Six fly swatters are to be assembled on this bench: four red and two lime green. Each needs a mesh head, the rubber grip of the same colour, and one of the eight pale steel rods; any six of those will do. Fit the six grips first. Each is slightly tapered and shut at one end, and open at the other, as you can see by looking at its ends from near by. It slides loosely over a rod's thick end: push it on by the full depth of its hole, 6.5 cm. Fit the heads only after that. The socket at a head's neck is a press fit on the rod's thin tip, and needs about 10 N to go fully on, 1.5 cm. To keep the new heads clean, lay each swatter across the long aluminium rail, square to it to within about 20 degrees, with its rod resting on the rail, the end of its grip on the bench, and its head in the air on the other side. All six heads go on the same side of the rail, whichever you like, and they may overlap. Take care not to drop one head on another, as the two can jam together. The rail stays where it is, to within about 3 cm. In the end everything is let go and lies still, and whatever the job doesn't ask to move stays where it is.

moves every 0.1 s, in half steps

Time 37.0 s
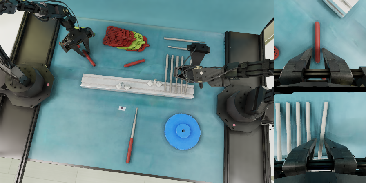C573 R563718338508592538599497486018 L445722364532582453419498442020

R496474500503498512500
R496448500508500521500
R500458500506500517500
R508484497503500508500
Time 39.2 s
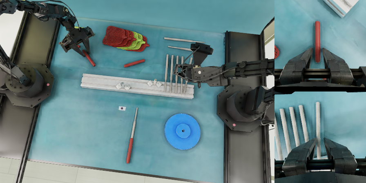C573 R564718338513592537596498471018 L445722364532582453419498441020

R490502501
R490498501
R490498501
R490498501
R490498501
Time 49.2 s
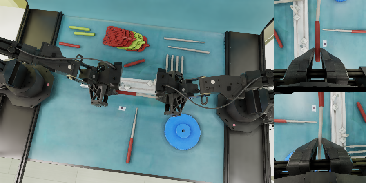C573 R523685301446584507512499599008 L486685307555583493488500401010

L494502499
R500502504 L496502498
R502502504 L496502498
R502502504
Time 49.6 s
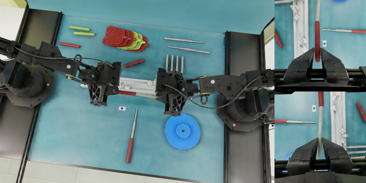C573 R522685301446584507512500599008 L485685307555583493488499401010

R502504502
R502504502
R502502502
R502502502
R502504502
R502502502
hold
R502504500
hold
R506502499 L496500500
R512502499 L492500501
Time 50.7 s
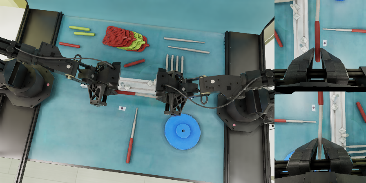C573 R523686301447584507512499599008 L485686307555583493488499401010

R514498498 L488498501
R514496496 L486496502
R509494489498512502493 L495494493500490500491
R505492477498524502493 L506494485500478500491
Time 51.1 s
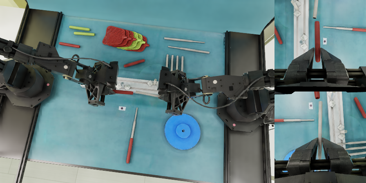C573 R525686302448585510520500598008 L482686307554584495493499400010

R504490467500524502493 L514492478502476498491
R502490466502518502493 L518490480504480498491
R497488474502516502493 L518490484504482498491
R495488476502514502493 L519490486504482498491
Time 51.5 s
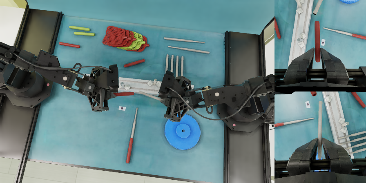C573 R527686299451585518534500594008 L484686305554584503507500400010

R493486477502516502493 L519490486502482498491
R493486475502516504493 L518490484502482498491
R492486479502510504493 L515492488502488498491
R492488483 L513490492
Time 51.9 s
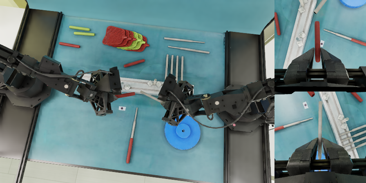C573 R527686297453585524544499590008 L485686303553584509517500401010

R490488487 L511492495
R490488487 L510492497
R490488487 L509492495
R493492491 L509492495
